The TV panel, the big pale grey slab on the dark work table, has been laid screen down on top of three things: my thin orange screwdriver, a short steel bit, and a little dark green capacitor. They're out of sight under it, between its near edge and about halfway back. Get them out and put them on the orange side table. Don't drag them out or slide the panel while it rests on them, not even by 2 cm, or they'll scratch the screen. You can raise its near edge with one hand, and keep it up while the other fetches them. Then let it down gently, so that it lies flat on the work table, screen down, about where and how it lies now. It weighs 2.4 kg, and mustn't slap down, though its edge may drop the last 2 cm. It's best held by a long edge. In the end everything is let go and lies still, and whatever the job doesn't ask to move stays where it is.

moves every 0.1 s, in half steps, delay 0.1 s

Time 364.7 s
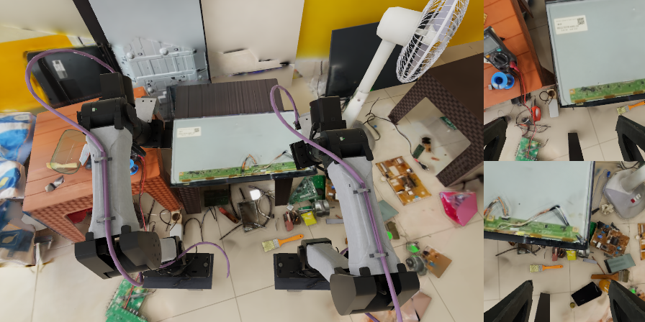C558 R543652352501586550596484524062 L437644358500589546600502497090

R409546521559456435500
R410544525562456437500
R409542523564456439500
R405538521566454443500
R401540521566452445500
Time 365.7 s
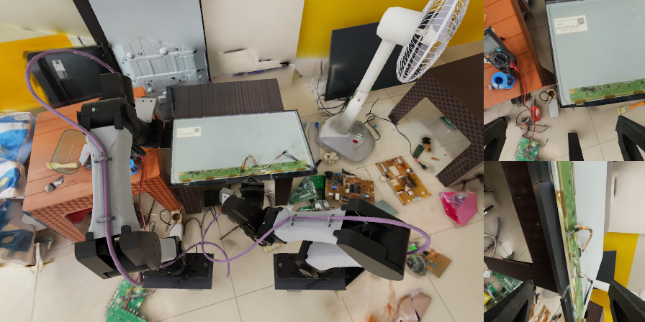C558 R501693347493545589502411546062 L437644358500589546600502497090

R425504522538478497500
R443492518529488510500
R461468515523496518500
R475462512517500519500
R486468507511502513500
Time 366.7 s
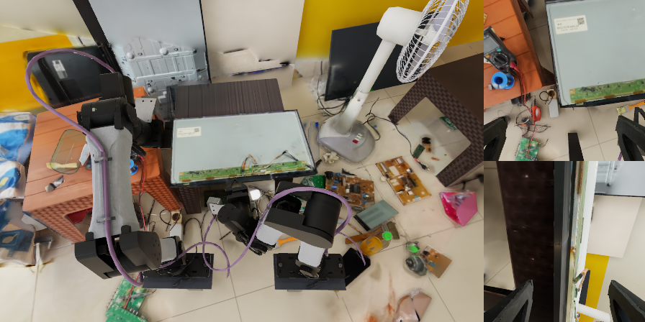C558 R490697350483530594492405529062 L437644358500589546600502497090

R496496500
hold
hold
hold
hold
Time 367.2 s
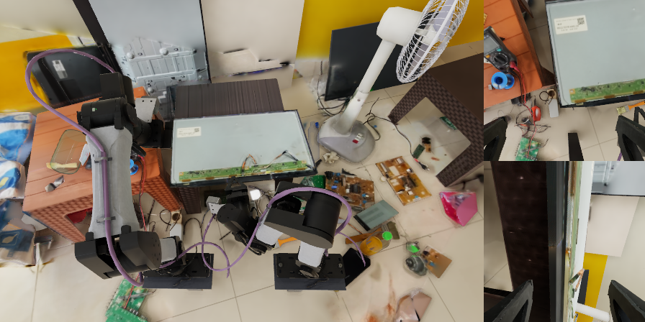C558 R489696350483528594493404528062 L437644358500589546600502497090

hold
R497508520
R493514541
R487520563
R483522573
R478514560500494504500
R479508544500492504500
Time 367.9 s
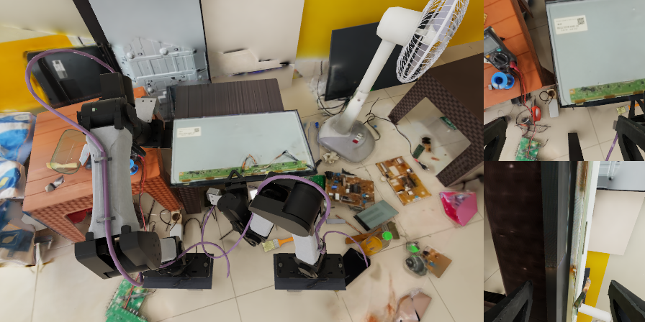C558 R489700359487529595492404528062 L437644358500589546600502497090

R482502521500490504492
R487502511500492504492
R492504505498494502483
R496506504498496500483
R498504504498496500483
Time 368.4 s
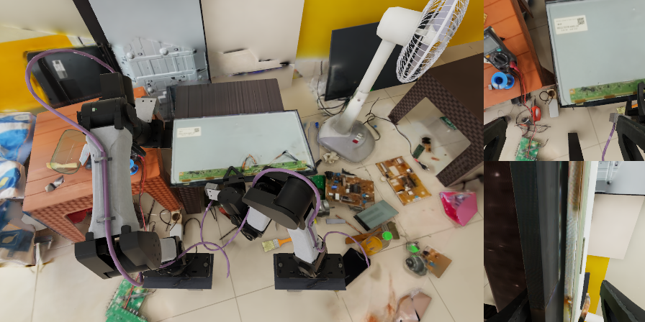C558 R486700363484528595493404527044 L437644358500589546600502497090

R500504502498496500483
R500502502498498500483
R500496504502500504483
R500492504502500504484
R502496502502500498484
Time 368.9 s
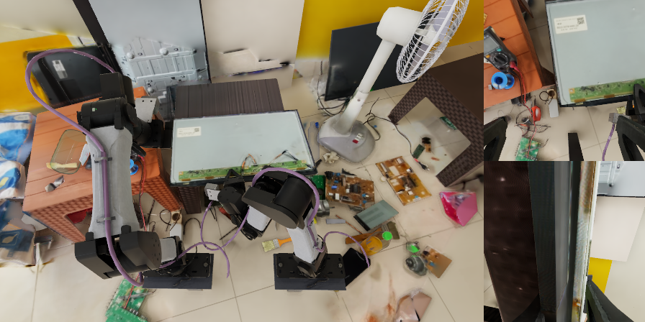C558 R486701363482529594495404528024 L437644358500589546600502497090

R504502500500500494485
R504504500500500494492
R504504500500500494492
R504504500500500494492
R504504500500500494490
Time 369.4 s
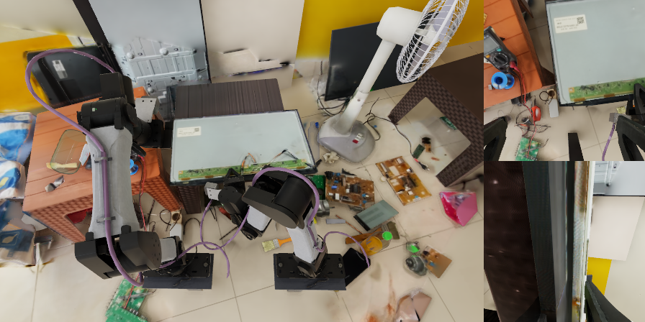C558 R486700364482528594496404528023 L437644358500589546600502497090

R504504500500500494490
R504504500500500494490
R504504500
R504504498
R502504498
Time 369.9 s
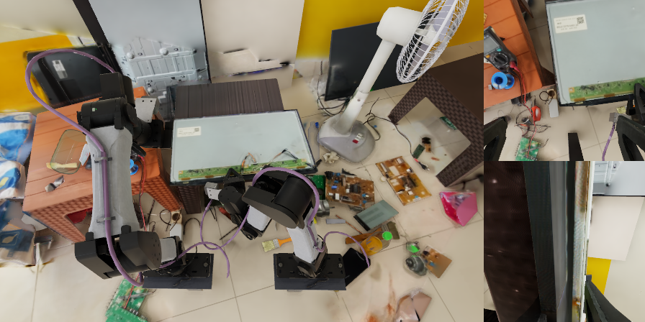C558 R486700364482528594496404528023 L437644358500589546600502497090

R502504498
R502504498
R502504498
R502504498
R502504498
R502504498
R502488500496500494490 L508504497504502500460
R502472502492500495490 L514510495506504500460
R503444508484500495490 L529518488514508497470
R501422512478500496490 L541516485522512496491
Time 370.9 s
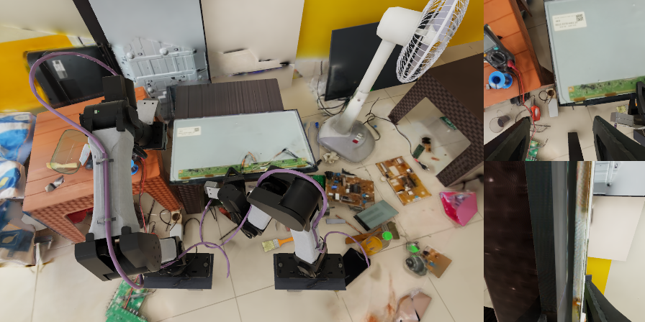C558 R486698364482531594495405530023 L438646358500589546600502496049

R498394524471500494490 L555518482530516496495
R493374535467500494490 L563518487536518493500
R490360549466500497490 L562520491537516491500
R486352559464500499490 L558516496537514491500
R485352569464500503490 L550510502535512491500
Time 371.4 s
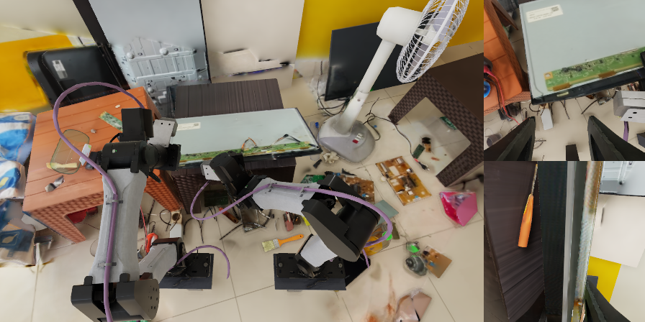C558 R486681369485548587489412547022 L447654351507583556599502486043

R483354573464500505490 L546504505531512492500
R480362584466500507490 L537500507527508492500
R479362592471502508490 L531498508523506492500
R479376590479502510490 L521496508520502495500
R478388584485504511490 L515494509516500497500
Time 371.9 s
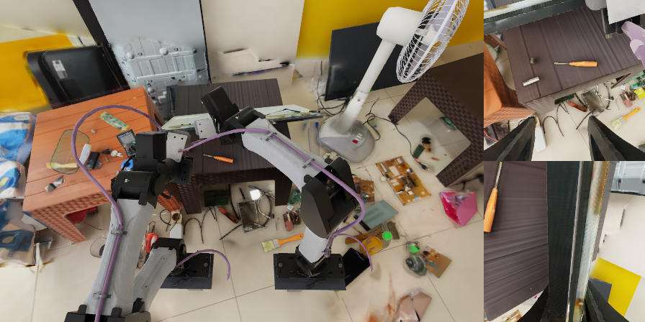C558 R485658386489574566484433573021 L456659349516572567597501476043

R481408566495504512490 L507490510512500497500
R482420551501504514490 L503488510510498497500
R482434533509504515490 L501488508508498497500
R482440523513504517490 L500492506506498498500
R483446517517504517490 L498494504
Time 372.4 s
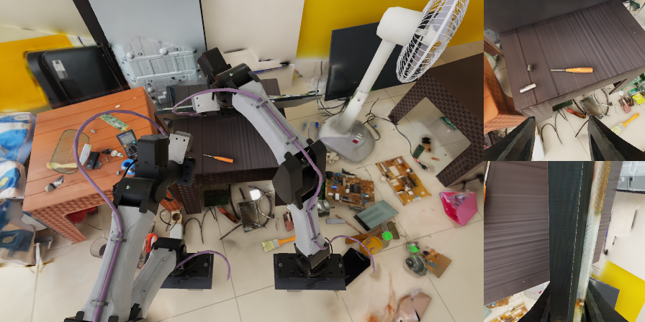C558 R484650395491583555483444581020 L458658349518569571597501475043

R483446515517504517490 L500494504
R483446515517504517490 L500494504
R483446517517504517490 L500494504
R483448515517504517490
R483448515517504517490
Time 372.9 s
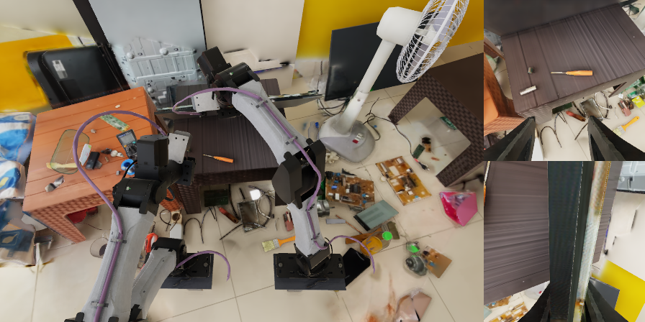C558 R484650395492583555483444581020 L458657349518567572597500476043

R485450515517504517490
R487450517517504517490
R487452517515504515490
R487456515515504513490
R485460513515502511490
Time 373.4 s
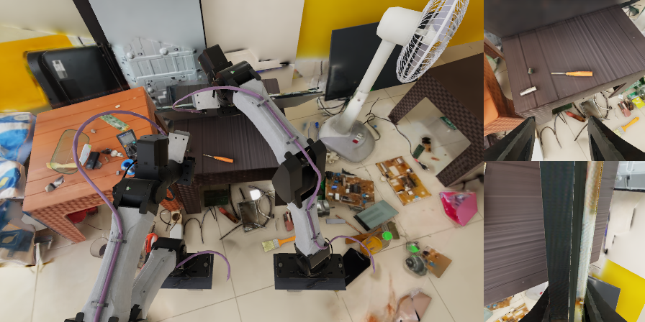C558 R485648396491582556486443581019 L458657350518567572597500476043

R485472509513500509488
R485472511513500509492
R485472511513500509492
R485472511513500509492
R487474513513500509490
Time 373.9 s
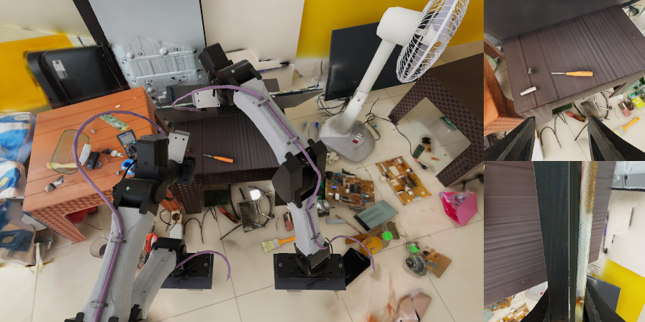C558 R485648396490582556486443581018 L458657350518567572597500476043

R487474513513500509490
R489474513513500509490
R489474515513500509490
R489474515513500507490
R491474515513500507490
R491474515513500507490
R491474517513500507490
R491474517513500507490 L511518511500488500500
R491474517513500507490 L524534520498478500500
R491476517513500507490 L543564539498450500500
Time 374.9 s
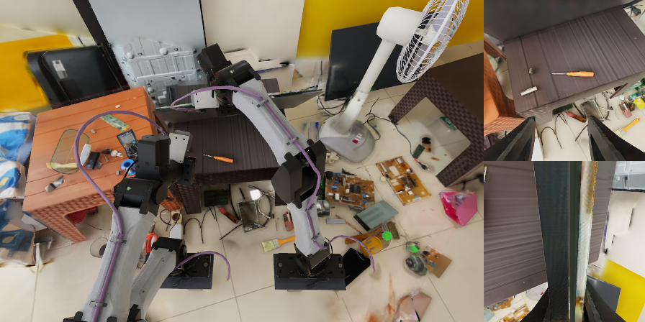C558 R484648395490582556486443581018 L458657350517567572597501477043

R491476517513500507490 L544580557498422498500
R491476517513500507490 L539582567502398500500
R491476519513500507490 L525572570510380497500
R491476519513500507490 L519554569520374497500
R491476519513500507490 L527532570528374496500
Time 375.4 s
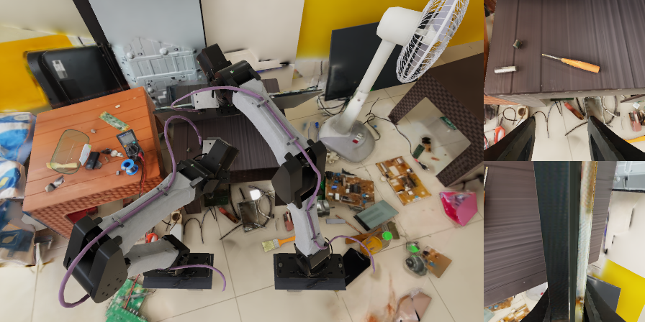C558 R484648395490582556486443581018 L474680357485576563599508514043

R491476519513500507490 L533528570528378496500
R492478521513500509490 L533544562520382501500
R492478521513500509490 L517554545512398503500
R490478521513502509490 L508554529507414508500
R490478525513502509490 L483538509503442512500
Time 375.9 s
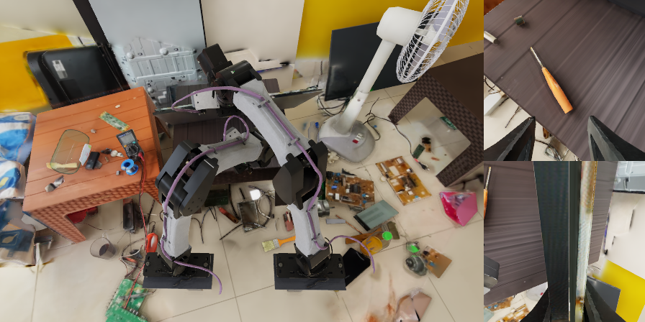C558 R484647394490582556485443581018 L488692375450572547568499573043

R488478527513504509490 L468526498501464514500
R488478527513504509490 L455510487497480514500
R488478527513504509490 L461500487495490514500
R488478527513504509490 L467500486493496517500
R488478527513504509490 L473500484491498517500
